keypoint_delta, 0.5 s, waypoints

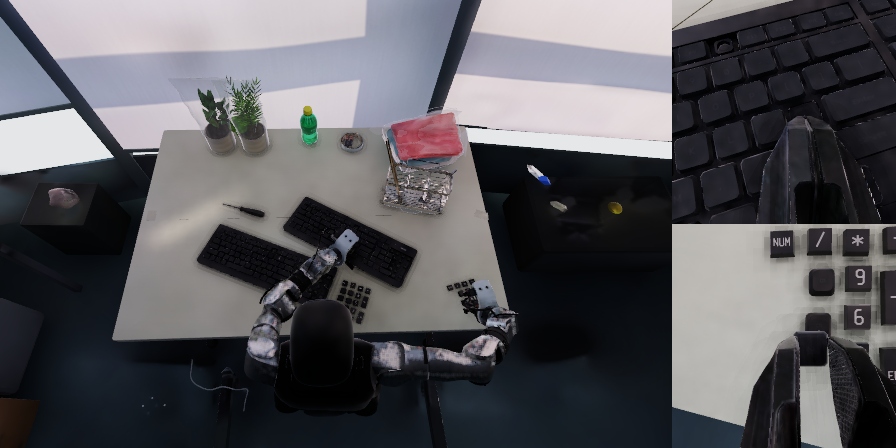R 407 1082 301, -16 84 52, 96 2 27, 14. L 73 1107 500, 59 57 57, 68 1 -73, 0. Camera 1129, 1 89 46, 100 -1 0

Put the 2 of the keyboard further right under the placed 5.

R505501494520503503493502495 L492516493489517493489517492
